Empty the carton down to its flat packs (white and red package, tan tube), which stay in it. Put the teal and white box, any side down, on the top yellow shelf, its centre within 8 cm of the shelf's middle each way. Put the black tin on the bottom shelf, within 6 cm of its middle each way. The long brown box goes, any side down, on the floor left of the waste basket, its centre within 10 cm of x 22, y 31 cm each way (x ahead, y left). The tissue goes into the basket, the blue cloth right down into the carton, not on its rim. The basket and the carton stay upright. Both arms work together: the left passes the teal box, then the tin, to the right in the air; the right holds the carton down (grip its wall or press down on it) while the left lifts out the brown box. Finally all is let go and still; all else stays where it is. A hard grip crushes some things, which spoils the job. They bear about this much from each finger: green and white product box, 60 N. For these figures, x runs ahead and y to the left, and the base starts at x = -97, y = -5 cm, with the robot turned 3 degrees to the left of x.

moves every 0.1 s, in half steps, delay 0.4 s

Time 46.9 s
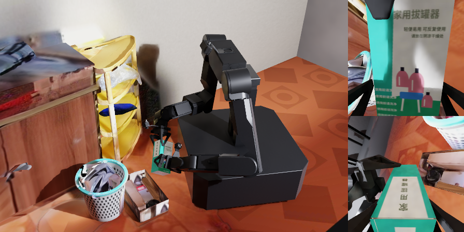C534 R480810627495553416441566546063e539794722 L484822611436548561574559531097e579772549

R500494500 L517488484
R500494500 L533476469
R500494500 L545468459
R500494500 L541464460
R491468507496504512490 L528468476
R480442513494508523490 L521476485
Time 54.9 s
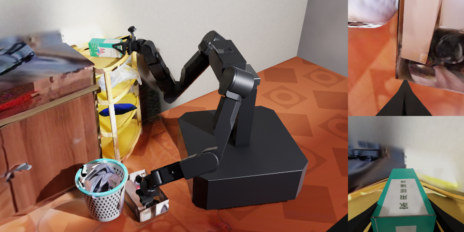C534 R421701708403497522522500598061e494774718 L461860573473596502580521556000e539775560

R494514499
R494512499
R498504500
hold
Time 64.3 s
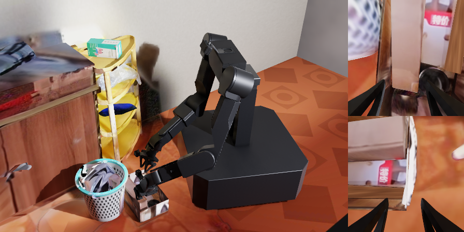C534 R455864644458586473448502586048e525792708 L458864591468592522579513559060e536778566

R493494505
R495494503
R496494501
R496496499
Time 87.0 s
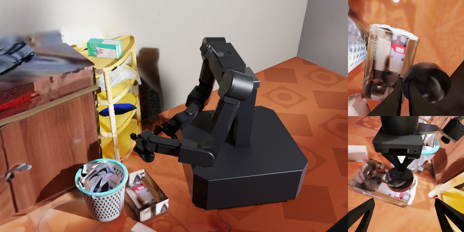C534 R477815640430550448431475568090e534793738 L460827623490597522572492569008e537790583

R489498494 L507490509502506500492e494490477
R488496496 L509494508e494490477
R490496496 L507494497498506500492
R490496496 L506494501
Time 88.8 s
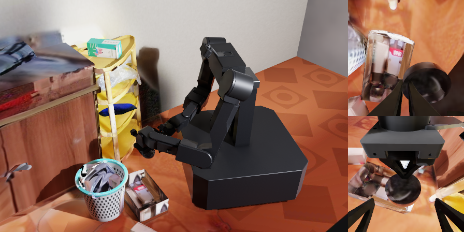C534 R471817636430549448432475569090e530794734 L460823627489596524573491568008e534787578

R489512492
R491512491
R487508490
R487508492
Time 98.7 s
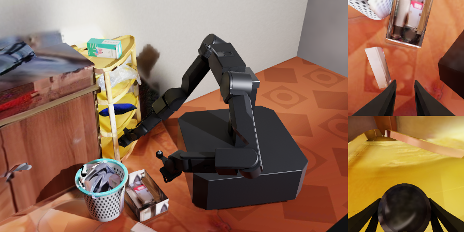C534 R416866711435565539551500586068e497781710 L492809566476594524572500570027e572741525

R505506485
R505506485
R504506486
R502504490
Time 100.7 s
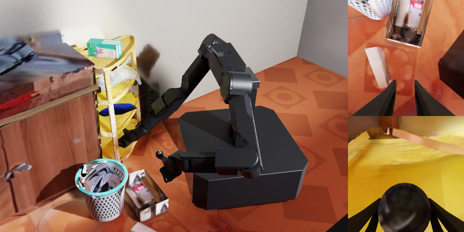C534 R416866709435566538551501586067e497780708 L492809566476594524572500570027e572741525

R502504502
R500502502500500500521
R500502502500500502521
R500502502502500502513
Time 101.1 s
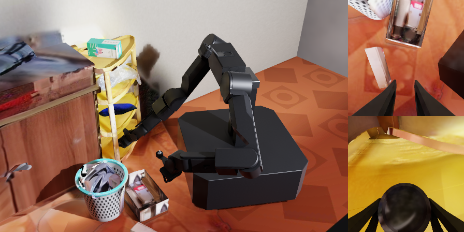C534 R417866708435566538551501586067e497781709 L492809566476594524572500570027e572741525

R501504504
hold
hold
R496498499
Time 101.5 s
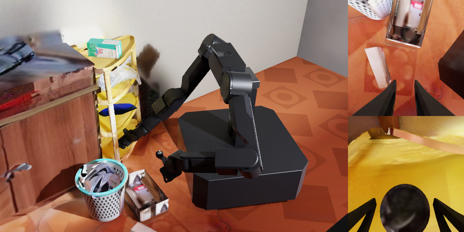C534 R416866708435565538551501586086e497781709 L492809566476594524572500570027e572741525

R510482487496500497500
R524466476495500493500
R528462450493496503500
R522462439495496505500
R504466448495496505500
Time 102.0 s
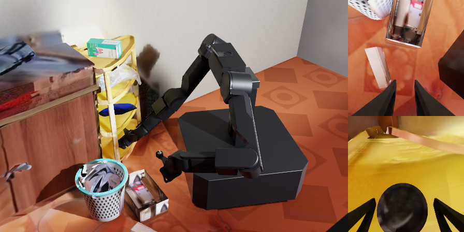C534 R418867709437567539552499585086e499782709 L492809566476594524572500570027e572741525

R512474435493496503500
R534486426
R537492423494496499500
R539486423494496499500
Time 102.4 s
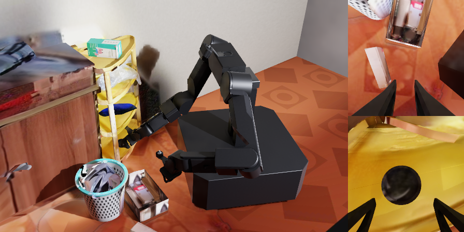C534 R425862704441571538553498585086e510789711 L492809566476594524572500570027e572741525

R535472433497496504500
R535474431495494503500
R543452432499492508500
R549426437502490512500
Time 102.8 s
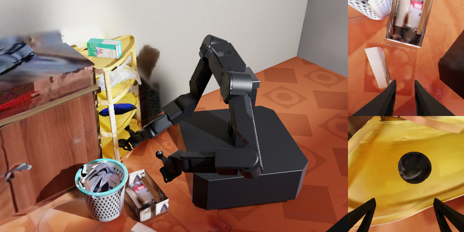C534 R430860694442573537553499585086e513791708 L492809566476594524572500570027e572741525

R542406452501488520494e538516530
R528390478505486529494e527512547
R510380514513488534493
R514388525511492532500
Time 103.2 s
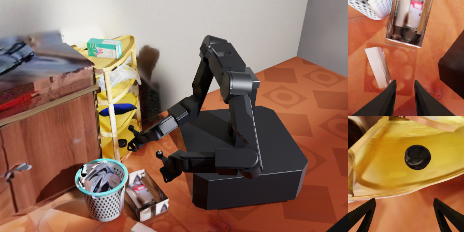C534 R439852684441571538551497586086e520794706 L492809566476594524572500570027e572741525

R509394530510500528500
R504398541510510524500e503500529
R492400551510514524500e497498520
R495414558505520521500
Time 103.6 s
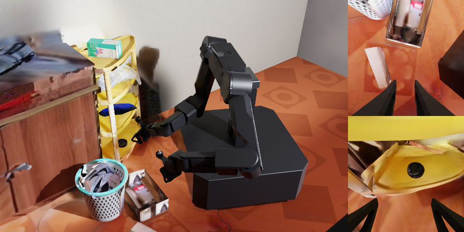C534 R444832683427557539546499589079e525795713 L492809566476594524572500570027e572741525

R475416569512516524500
R452424569512510524500e495496521
R467448543507506517500e510504504
R497486518497506504500
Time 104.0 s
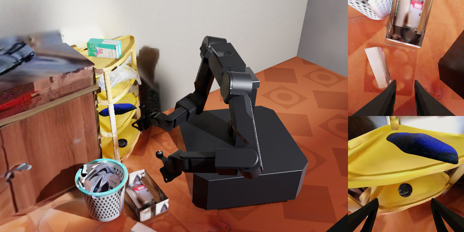C534 R445812692424541550554498584078e524795719 L492809566476594524572500570027e572741525

R508502487
R506502489
R508504489
R506504489
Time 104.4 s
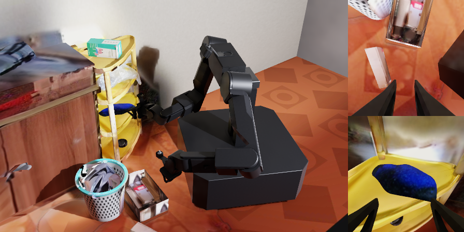C534 R439800705424527559561499579078e522793723 L492809566476594524572500570027e572741525

R506502489
R503500494
hold
hold
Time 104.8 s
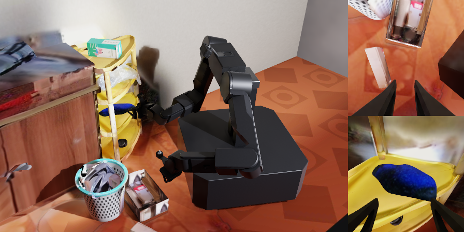C534 R439800704424527559561499579078e522793723 L492809566476594524572500570027e572741525

hold
hold
R477502519500500502500
R455504539501500504500
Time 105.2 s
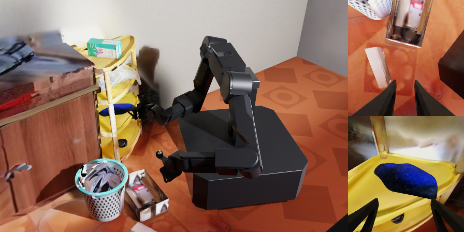C534 R440800703423527558560499580078e523794723 L492809566476594524572500570027e572741525

R440488559509502509500e497500508
R431482574509506509500e495500503
R442504572502510502500
R444512548
R460500534504504503500
R473506532499506496500
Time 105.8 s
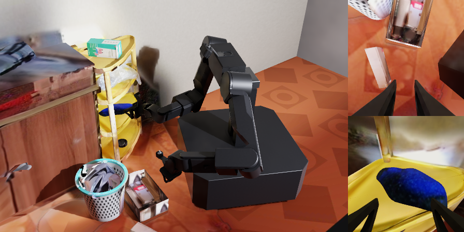C534 R433800705420525554556500583078e523793724 L492809566476594524572500570027e572741525

R475518526492504485500
R476510524487502480500
R482504525485502479500e472486520
R486500522485502479500e477488519
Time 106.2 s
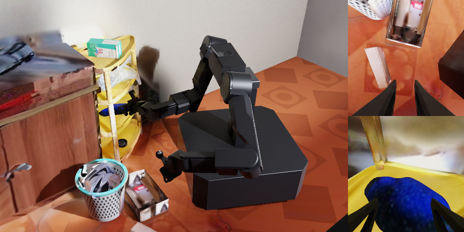C534 R424801715421522557559501581078e521793724 L492809566476594524572500570027e572741525

R490502515483504477500
R483494520488504484500
R484498522493502491500
R489502518497502493500
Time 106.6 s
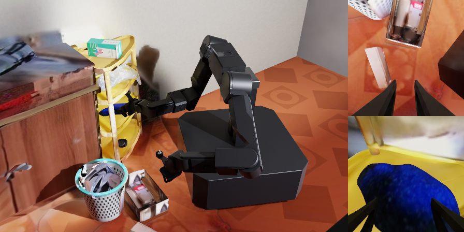C534 R423808716427542553559500581078e517791727 L492809566476594524572500570027e572741525

R491504517
R491508517498502498500
R493516517
R495520517499504496500
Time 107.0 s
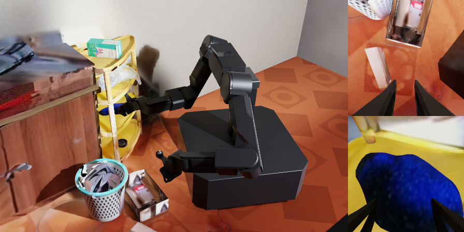C534 R423810716434558548559500581078e514789728 L492809566476594524572500570027e572741525

R497518518499504494500
R497516518501504494491
R499514516501504494491
R500514514501504496482
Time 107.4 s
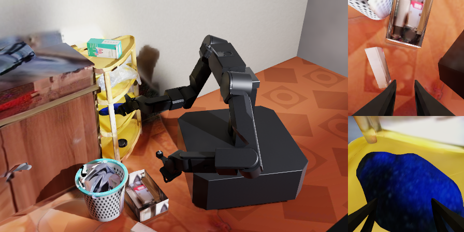C534 R422810716434559546558502581078e514789728 L492809566476594524572500570027e572741525

R500514514503504496482
R500516514501504494482
R500512512501504496482
R500512512501502496482
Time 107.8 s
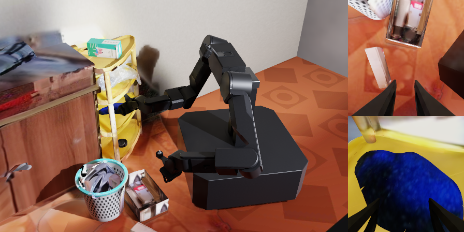C534 R421810716434560546559502581067e513788728 L492809566476594524572500570027e572741525

R502512512501502496482
R502512511500502498491
R502512511500502498491
R503512509501502496491
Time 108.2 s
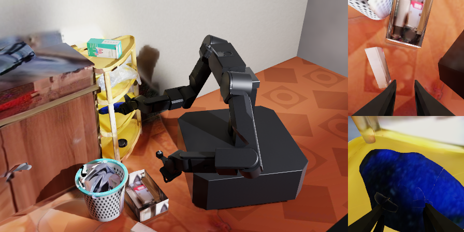C534 R421811716435560546559502581049e513788728 L492809566476594524572500570027e572741525

R503512509
R503512509
R503510509
R503510509
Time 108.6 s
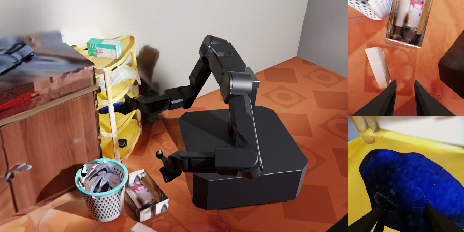C534 R421811717435560546559502581049e513788728 L492809566476594524572500570027e572741525

R503510509
R503510509
R503510509
R503492507506502503490
R503474507509502508490
R508468499514500514490
R509462493517498523490
R526466478516498525490
R538466464514498525490
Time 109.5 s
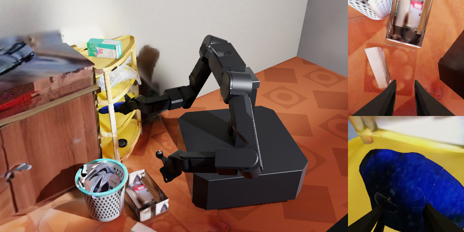C534 R421810717436560548560501580049e513788728 L492809566476594524572500570027e572741525

R546468441506494515490e544528467
R551460437499494508490e543526462
R538466451493496507490
R541450458493498505490
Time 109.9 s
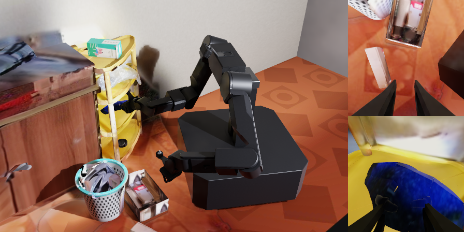C534 R425805718430544557562498578049e517790728 L492809566476594524572500570027e572741525

R557438450494500501490
R554448430488492502490e545522448
R548462429488486500490e547522447
R535468461492492501490
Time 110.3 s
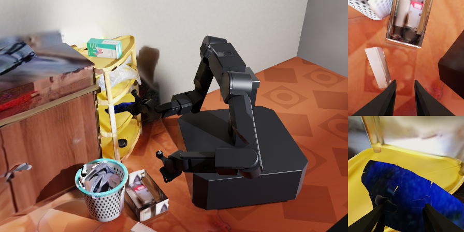C534 R434802710428542556560498580049e523794723 L492809566476594524572500570027e572741525

R521482459493486503490
R515492442495476503490
R514498448496478501490
R514498454498476502490
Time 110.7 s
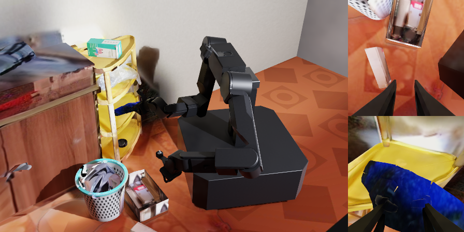C534 R445795698428547551556497583048e531797715 L492809566476594524572500570027e572741525

R509502443498470502490
R511498457499476504490
R511502457500476502490
R511504445500470502490
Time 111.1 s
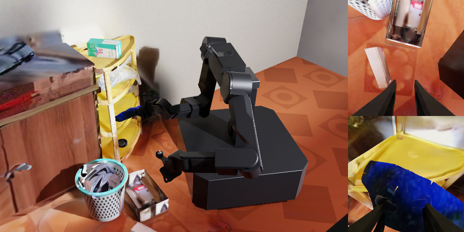C534 R448796688423551539544498590048e534798715 L492809566476594524572500570027e572741525

R511500457500478502490
R511502455498476502490
R511506443498470502490
R511498459499478504490
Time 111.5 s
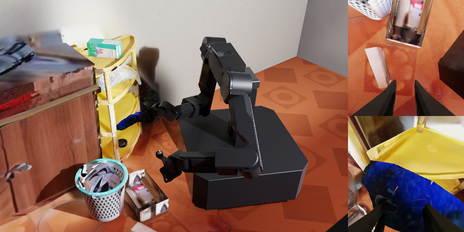C534 R450800677419553524527498596048e534798717 L492809566476594524572500570027e572741525

R509502457498476502490
R511508445498468500490
R509500459500478502490
R505498458499480504490
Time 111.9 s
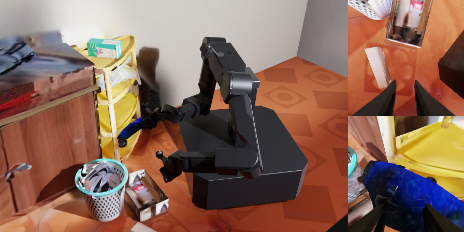C534 R452803668417555510510498599048e533797718 L492809566476594524572500570027e572741525

R507506442497474504490
R507506446499476504490
R504508448502480502490
R504508440499480504490
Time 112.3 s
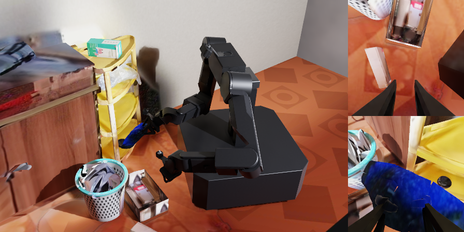C534 R455808658419558495493499600048e533797720 L492809566476594524572500570027e572741525

R505510430497478506490
R502498450497486504490
R500496447499486504490
R501498433497482506490
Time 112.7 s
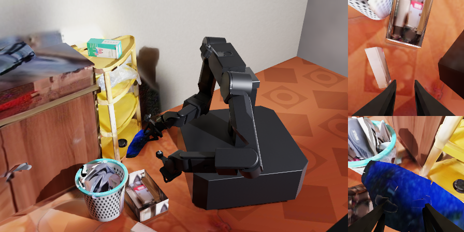C534 R458812647422560482477500597048e532797719 L492809566476594524572500570027e572741525

R506506422497480504490
R505500444497486504490
R499496455497488504490
R497494457497488506490
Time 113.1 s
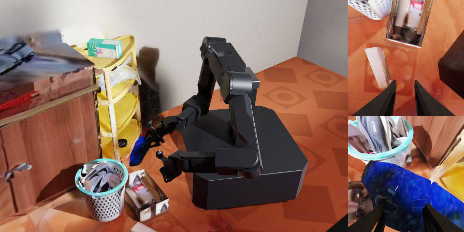C534 R460817637425560472464500593048e531797716 L492809566476594524572500570027e572741525

R497490455497490506490
R498490459495490505490
R496488465495492505490
R494488473497494504490
